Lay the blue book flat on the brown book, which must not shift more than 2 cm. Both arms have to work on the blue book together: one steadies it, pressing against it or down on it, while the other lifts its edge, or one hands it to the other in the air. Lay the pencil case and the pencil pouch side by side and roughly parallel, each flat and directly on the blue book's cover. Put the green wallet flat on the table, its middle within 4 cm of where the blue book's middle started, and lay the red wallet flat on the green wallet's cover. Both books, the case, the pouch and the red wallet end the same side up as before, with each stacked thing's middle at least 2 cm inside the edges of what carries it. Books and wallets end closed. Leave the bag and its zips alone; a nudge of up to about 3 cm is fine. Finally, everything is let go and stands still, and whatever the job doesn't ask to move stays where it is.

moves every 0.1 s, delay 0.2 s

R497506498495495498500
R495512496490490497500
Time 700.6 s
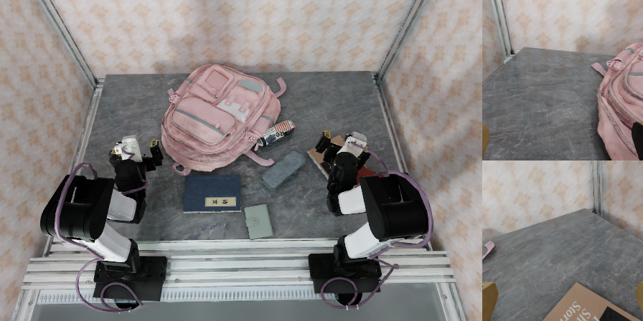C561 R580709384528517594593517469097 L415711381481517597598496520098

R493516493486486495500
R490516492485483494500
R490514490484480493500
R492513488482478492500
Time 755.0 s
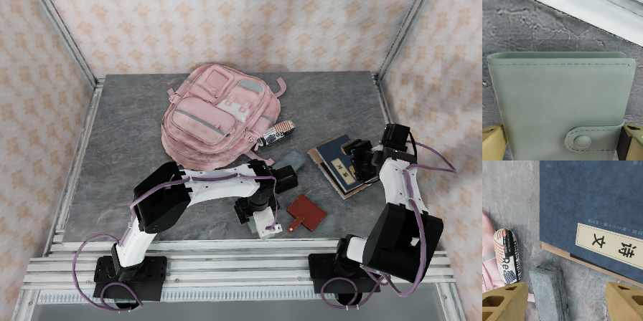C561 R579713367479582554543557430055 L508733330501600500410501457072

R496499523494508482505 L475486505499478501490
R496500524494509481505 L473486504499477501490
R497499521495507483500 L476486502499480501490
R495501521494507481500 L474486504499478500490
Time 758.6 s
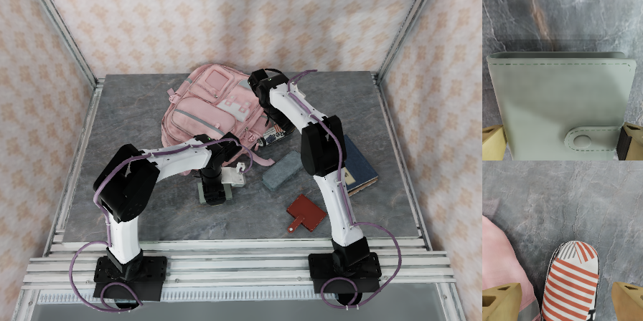C561 R538724411538588528562498422062 L475737349500600501520501402072

L494506497
L494505497
L493505496
L494504497
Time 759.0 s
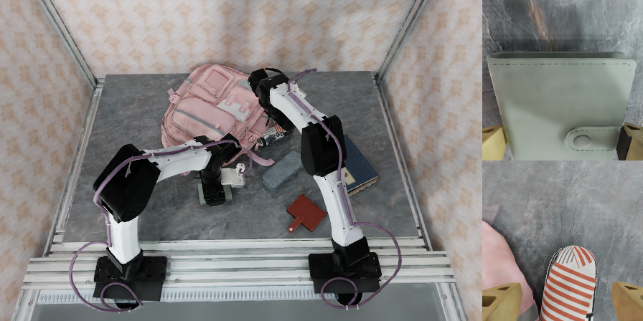C561 R538724412539588528562498421062 L475738349500600501520501402072

L497502498
hold
hold
hold
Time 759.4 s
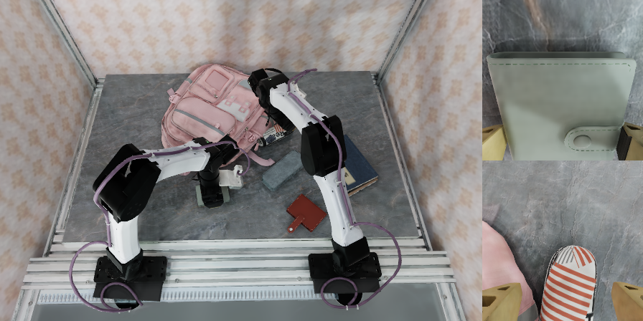C561 R538724411539588528562497421062 L473739349499600500521500402072

R498499501
R498498502
R498498502
R498498502
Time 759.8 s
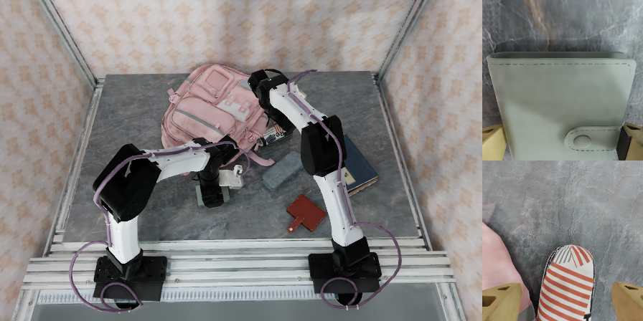C561 R538725411540588527562497421062 L473739349499600500521500402072

R498498501
R498498501
R499498501
hold
hold
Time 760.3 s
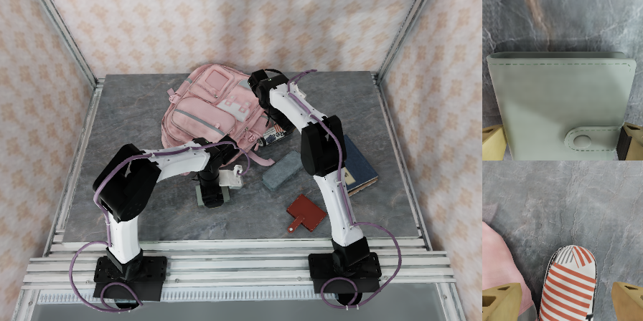C561 R538725411539588528562497421062 L473739348499600500522500402072

R494500499499500509506 L500498500500500500517
R490501499498500517506 L501498500500500500517
R490500497497501524505 L501497500500500500515
R492494498497502528500 L500497500
R493487500499503530500 L500482500
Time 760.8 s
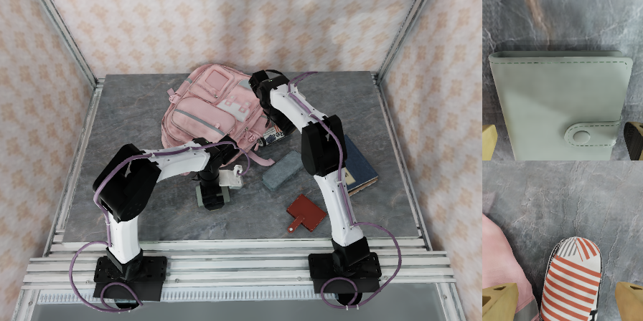C561 R536728410530592524561500421068 L473739348499600500522500402088

R490486500499502530500 L500467500
R489488500500500523500 L501467500
R488490500500500522500 L506462498498503498500
R488491499500500523500 L509462492495505497500
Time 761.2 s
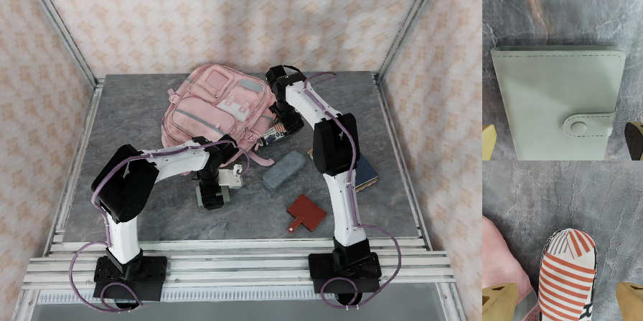C561 R537727409505598518555513417068 L474733349500600501522501402088

R494491498499501524505 L518464489494509495500
R501488499500503523505 L527464488494513491500
R500492502502502516500 L533466486494515489500
R497497503503500510500 L536467484494517489500
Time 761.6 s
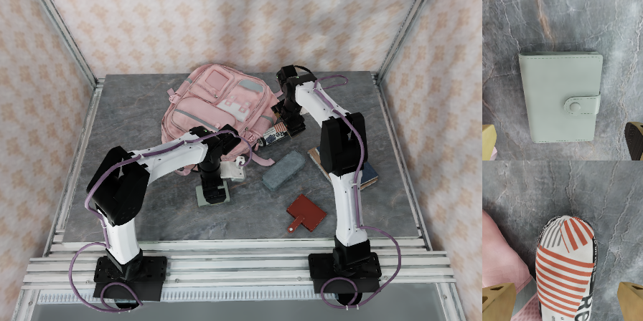C561 R538729407488598515548518414073 L479725349506600498518497402088

R492504504503498506500 L538469483494518489500
R492509504503498505500 L537471484494518489500
R493512503503498504500 L537476485494518489506
R494515503502498503500 L537481485493517490506
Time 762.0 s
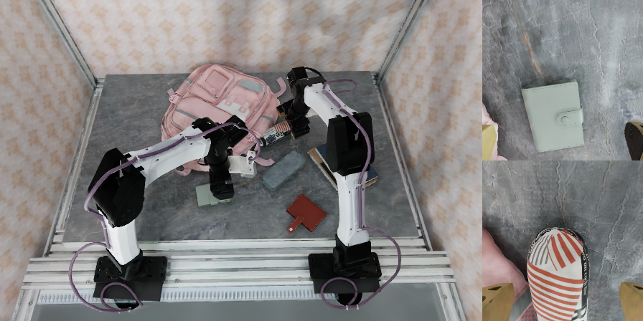C561 R539731408484598515546521414073 L489715348517598496505495400088

R494514503502498503500 L540490485493518490500
R494514503502498503500 L543496485493518490500
R495512501501498503460 L543500485493518489500
R495508501500498502460 L544501486494518489500
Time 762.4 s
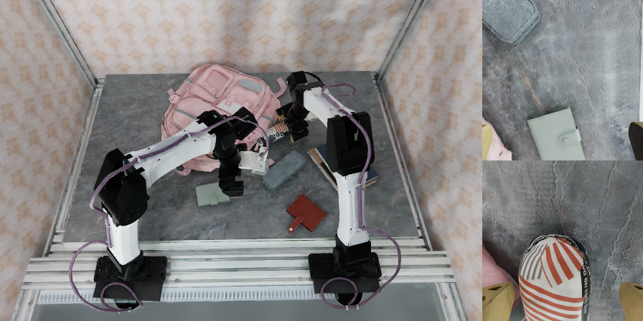C561 R538735408483597517546523414073 L500709346528596491491493401093

R495505501500499502469 L544503487494518488500
R496505501500499502482 L545505488495518487500
R496505501500499502482 L544509488495518486500
R496505500500498502482 L543511489496518485500
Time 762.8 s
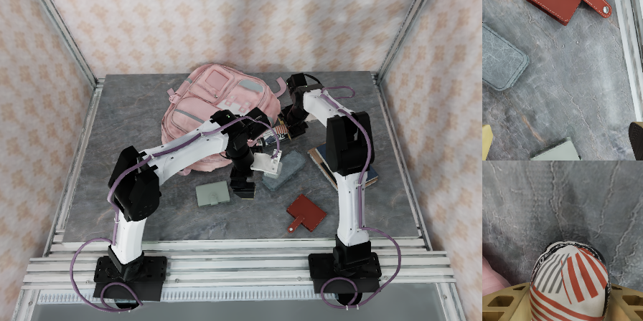C561 R538736408483597517546523414043 L510710344535592482477490403093

R496504500 L544512491497518484500
R497504499 L545512492497518484500
R505500496 L546514492498519483500
R513496494 L546515491497519483500
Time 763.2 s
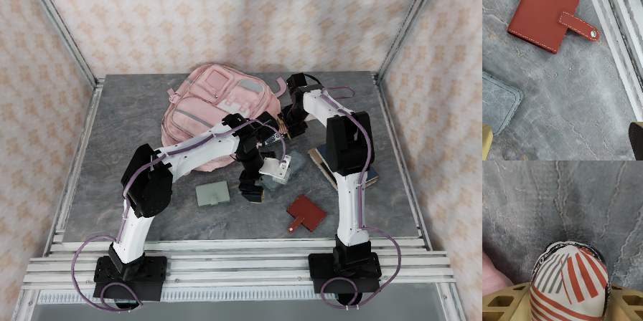C561 R537736408481597518546525415043 L520715341541587472462489408093

R520495490 L546519489497518483500
R526493486497500499490 L546520489497518483500
R523477487497500498490 L544522489497517484500
R518463488497500497490 L543522489497517485500
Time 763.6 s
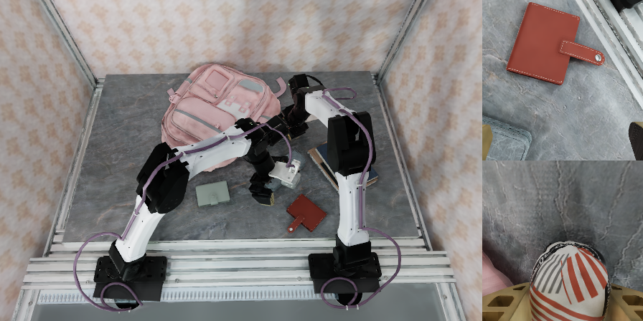C561 R539736407478596518547526416043 L529720340546581465450491414093

R511461488497500497490 L535517490497514487500
R516450489499499498490 L531517490497512489500
R524442490 L528517490497511490500
R526444491502499498490 L526515492498510491500
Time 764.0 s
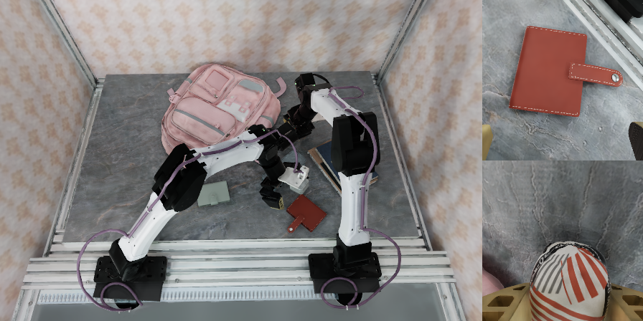C561 R543732405480597513548521415043 L538726339549576457440494420093

R534451490503499499490 L522514491498509492500
R538461486504499499490 L518511491498508493500
R539469484503499499490 L516508491498507494500
R542474480 L515507492498506494500
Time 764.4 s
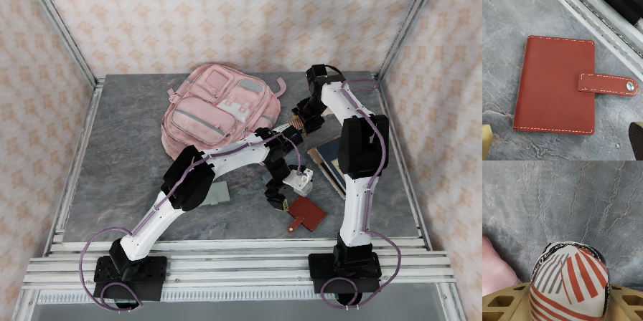C561 R553722404480597516548524415043 L542729339550574454436496423093

R541477480 L512507492498505496500
R538479479 L511507492498505496500
R539480478 L510507492498504496500
R540481478 L510507492498504496500
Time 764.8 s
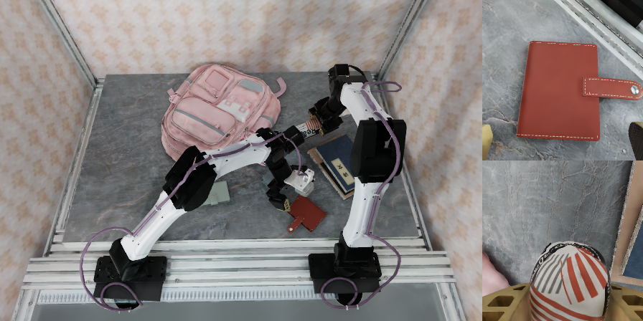C561 R565721401481597517547524415043 L543729339551573454435497424093

R538482478501498500490 L508508492499504498500
R539486479502499500490 L506505495499503498500
R537488481503500500490 L503501499
R534490484503500499490 L500497501
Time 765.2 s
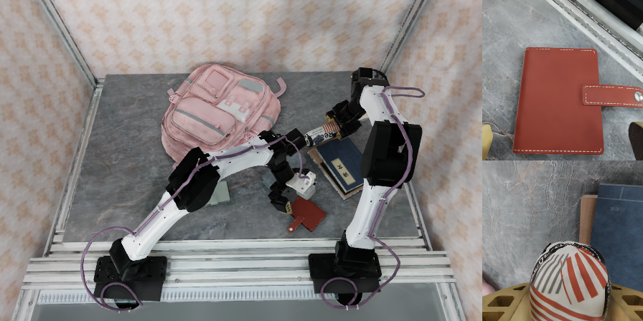C561 R578720397481597517546524415043 L545732336550571451433497426093

R524487491504499499490 L500497502
R513492494504499499490 L500498503
R506497495503499500490 L499498503
R504500495 L499498502
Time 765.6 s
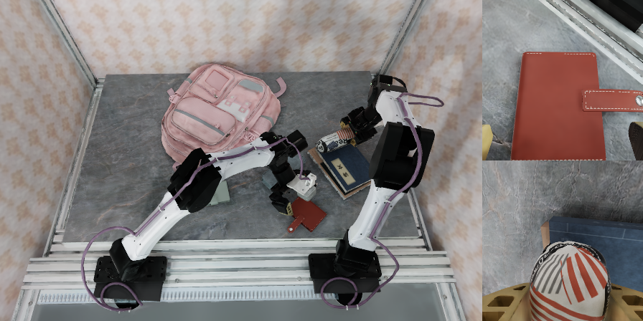C561 R587722392481597516545523414043 L545732336551570450432497427093

R507498498503501499490
R507497500504501499490
R506496500504501499490
R506496500503501499490
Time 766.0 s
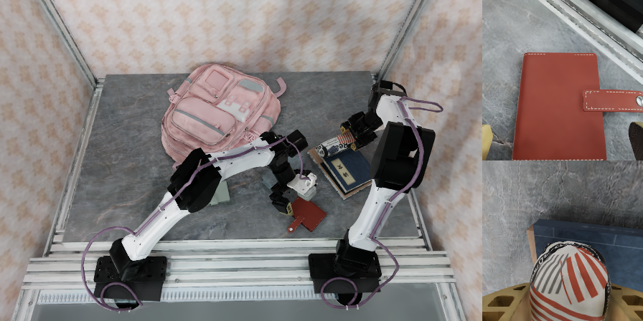C561 R588726390480597515545523413043 L545731336551570450432497427093

R505495500503501499490
R504496500
R504498499
R504495499
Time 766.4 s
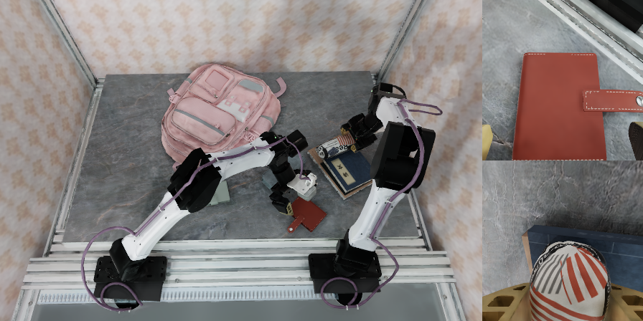C561 R588728390480597516544523413043 L545731336551570450432497427093

R504493499
R504493499
R504492499
R504492499
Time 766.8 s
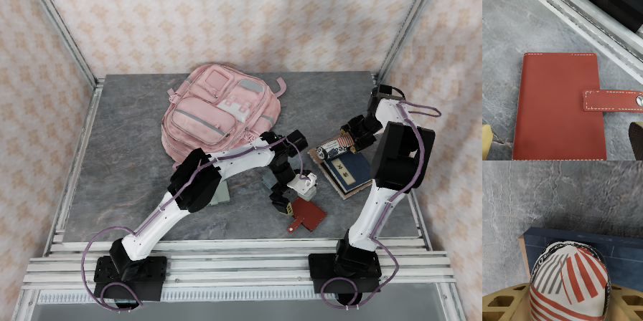C561 R588729390480597516544524413043 L545731336551570450432497427093

R504492499
R503493499
R502493500
R501495500
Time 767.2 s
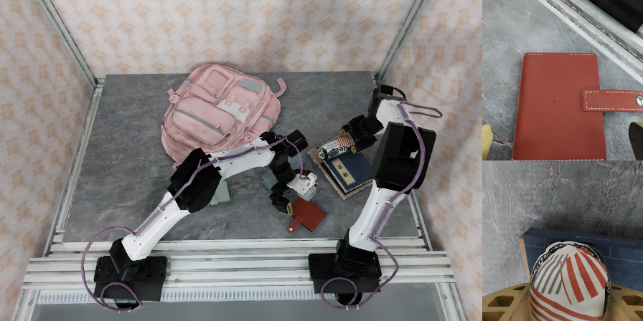C561 R589729390480597517544524413043 L545731336551570450432497427093

R500496501
R500497500
hold
hold
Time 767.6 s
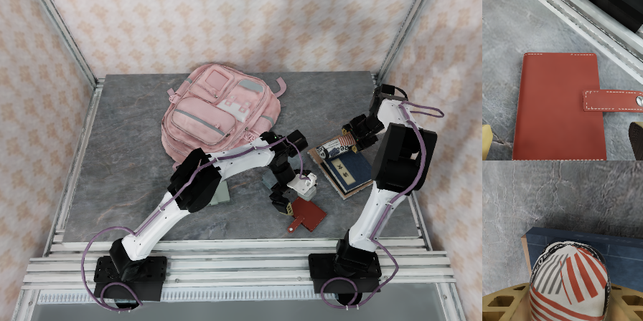C561 R589728390480596518544525414043 L545731336551570450432497427093

L502502499501499500500
L504504497
L503506499
L502506501
L501509501
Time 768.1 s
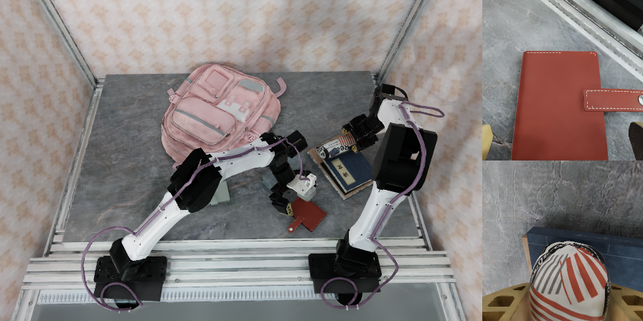C561 R589727390481596518544525414043 L546732336551570450432498427093

L499514501
L499517501
L499519501
L500521501
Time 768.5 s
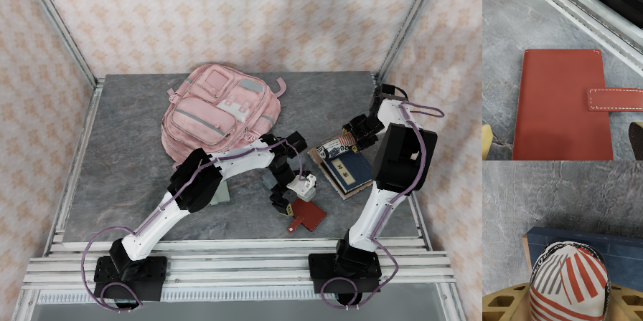C561 R589727390481596518544525414042 L546734336552570451432499427093

L499524501
L499526501
L498528500500499503500
L498527500500499503500
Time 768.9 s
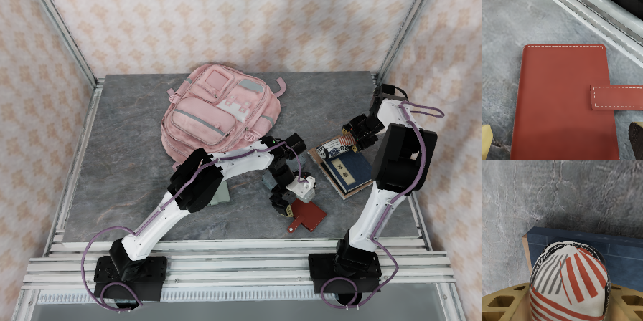C561 R589727390481596518544525414042 L546736337553570452432501427093

L497527500499499504500
R501504501 L497525500499499504465
R500509501 L497525499499499505465
R500509500499500500522 L496521499499499505481
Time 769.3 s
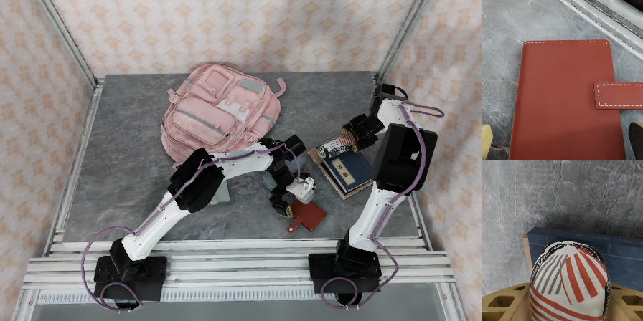C561 R589727390481596518544525414042 L546737337554569452432502427078

R500508499499500501522 L496517499499499505482
R500507498499500501518 L495513499498499505482
R500506498 L495509498498499506490
R501497496 L497491498499499505490
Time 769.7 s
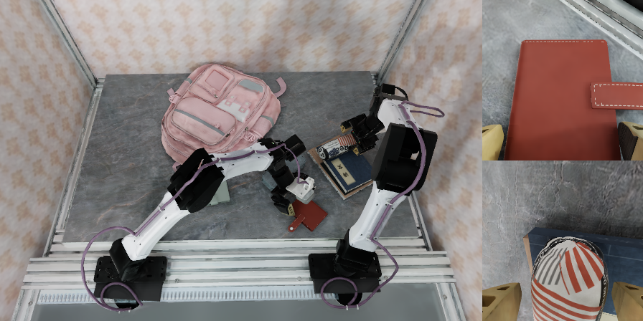C561 R589727390481596519544525414063 L547737337554569452432502427078

R503488494 L498474497498499505490
R502478493498500501500 L493460502500495503490
R501471490496500501500 L488451507501491501490
R495473487494500502500 L473457509501486501490
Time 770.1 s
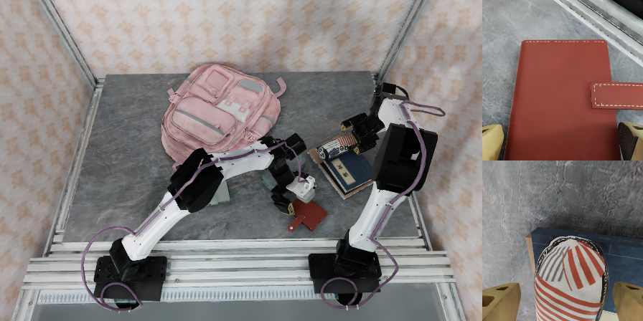C561 R590724391481596520544527414063 L547733337553570452432501426078

R490478483492499502500 L465463511501482500490
R488487481491499502500 L466476517502481499490
R485489481491499502507 L468484522503480499490
R481490483491498502507 L469488522503481499490
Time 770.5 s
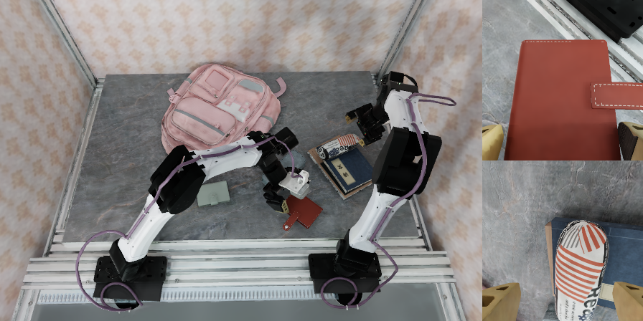C561 R590713390481596520544526414065 L534721336558570459443498418078

R477488484491497501500 L465488518503481499490
R481492487493498501500 L476487517503485498490
R478496485492498501509 L476486518504485498490
R474500483490498501509 L473488518504484498490
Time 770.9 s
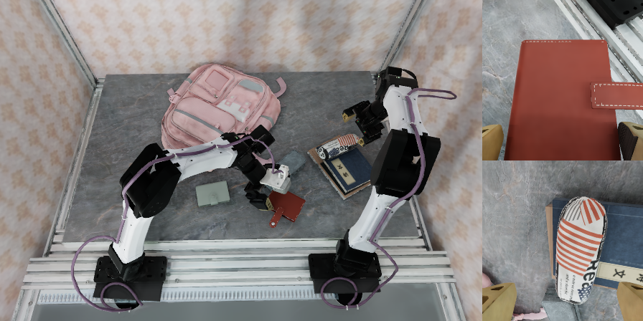C561 R585709388480597516548524415071 L523719338563571468457497410078

R469501483489497501505 L462492516503482499490
R466502482489497501507 L459492518503481499490
R466503482489497501507 L460492521504481498490
R468504481489498501500 L462494520504481498490
